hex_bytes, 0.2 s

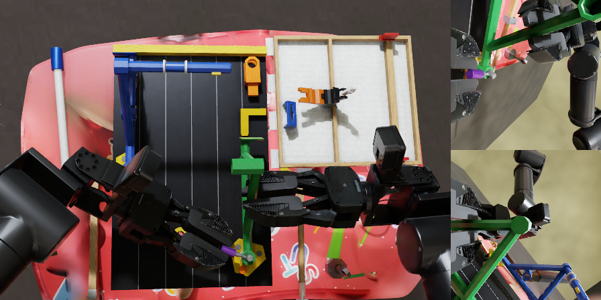R 97 726 30, -100 1 -2, -1 62 79, 14. L 55 774 -47, 87 26 -43, -27 -48 -83, 13. Camera 858, 8 99 14, 100 -8 0

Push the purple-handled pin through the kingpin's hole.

800800800800800800FFF80880081E800800800FFF
